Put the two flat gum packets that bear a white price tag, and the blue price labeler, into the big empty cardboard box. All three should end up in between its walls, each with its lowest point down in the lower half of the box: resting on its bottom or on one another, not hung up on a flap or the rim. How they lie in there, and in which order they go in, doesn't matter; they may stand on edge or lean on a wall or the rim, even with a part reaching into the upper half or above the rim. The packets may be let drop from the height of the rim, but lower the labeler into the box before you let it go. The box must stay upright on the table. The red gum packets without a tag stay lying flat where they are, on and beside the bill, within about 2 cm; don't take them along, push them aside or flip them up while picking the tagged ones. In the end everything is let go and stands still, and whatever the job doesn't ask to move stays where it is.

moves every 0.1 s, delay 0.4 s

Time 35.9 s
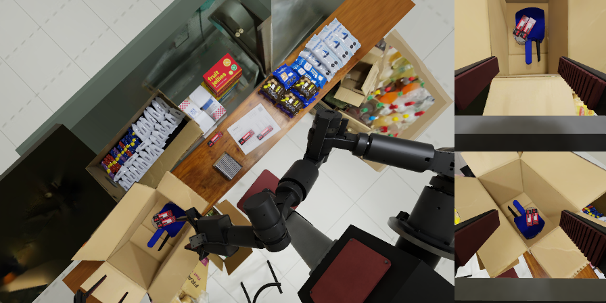C587 R462668189432570479470499595083e569650258 L407675145522594528580500439082e433641080

hold
hold
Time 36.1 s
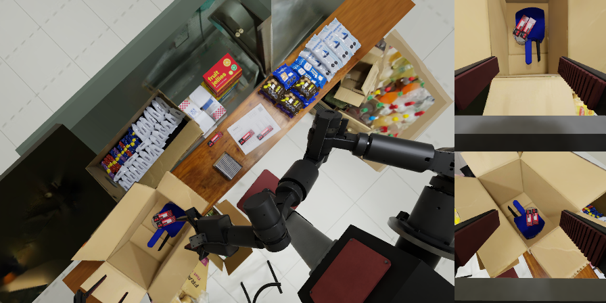C587 R462668189432570479470499595083e569650258 L407675145522594528580500439082e433641080

hold
hold
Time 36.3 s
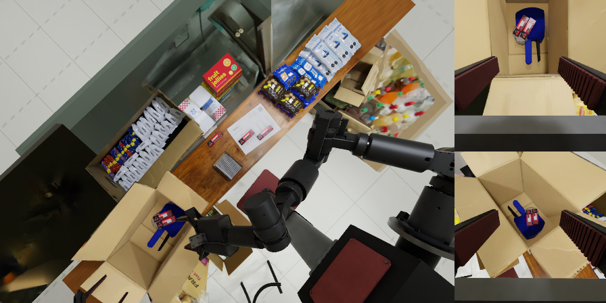C587 R462668189432570479470499595083e569650258 L407675145522594528580500439082e433641080

done
